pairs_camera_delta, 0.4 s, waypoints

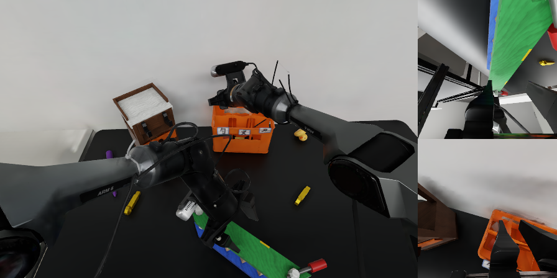R 55 -129 689, -20 -13 97, 95 -25 17, 31. L 70 193 465, 51 74 43, 58 -67 47, 67. Camera 628, -4 -65 -76

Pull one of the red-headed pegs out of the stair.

R: position x=-1 y=+7 z=-3 rotation rx=-1.3 ry=+0.3 rz=-2.7 grip=-1 | L: position x=-49 y=-107 z=+15 rotation rx=+22.3 ry=-0.6 rz=-7.5 grip=+1
